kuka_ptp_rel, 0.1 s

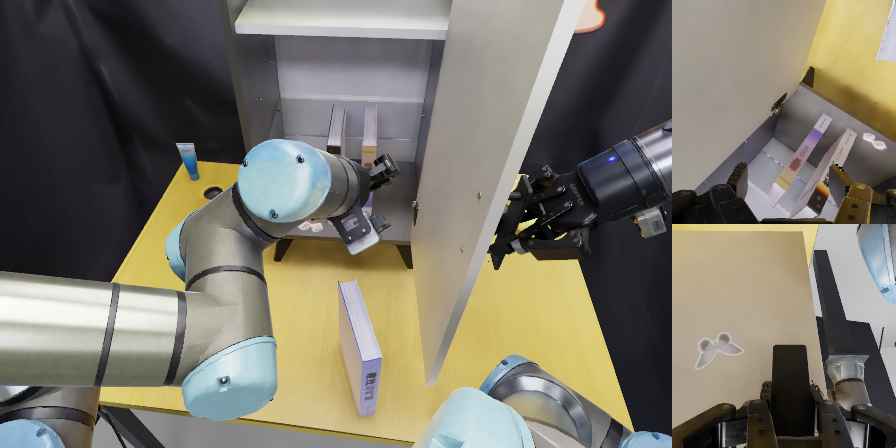R joints 48 -128 116 -43 -55 -141, 250 -200 500, 2 74 -67, -100 3 0, 32. L joints 13 -100 127 -152 -53 -87, 394 -41 448, 69 -31 -66, -16 82 -55, 69. Camera -116 -4 908, 69 1 -73, 2 -100 0

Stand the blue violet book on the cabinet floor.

R: GRIP(0.5)
L: PTP_REL {A1 -2.12, A2 1.95, A3 -0.37, A4 5.42, A5 -0.01, A6 -3.33}
L: GRIP(69.9)
